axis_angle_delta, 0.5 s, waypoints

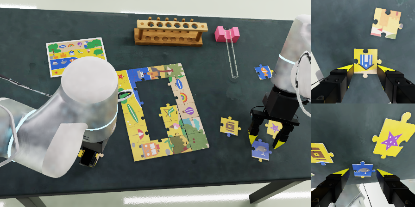R 471 -272 26, -49 12 -86, -23 -97 0, 65. L 452 224 12, 0 0 -100, 92 -39 0, 51. Camera 145 206 850, 48 -16 -86, -7 -99 15

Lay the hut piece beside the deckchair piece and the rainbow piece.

right position: 0.0 0.0 0.0; gripper: 6.5
left position: 0.6 -0.2 2.1; gripper: 4.4
